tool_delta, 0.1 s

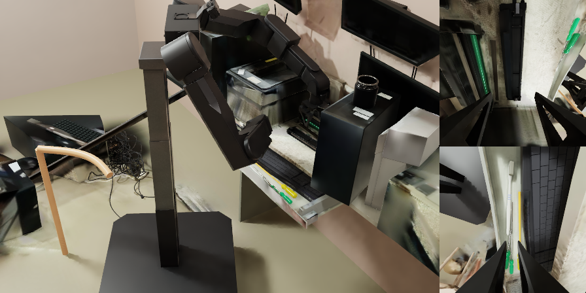R 160 1169 1634, 10 99 13, 85 -16 50, 18. L 384 1038 1706, -2 100 4, -83 0 -56, 75. Base. Camera 1154, 0 56 83, 100 0 0

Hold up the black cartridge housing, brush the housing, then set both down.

R499502498500500500499 L500500500500500500501 B500500500
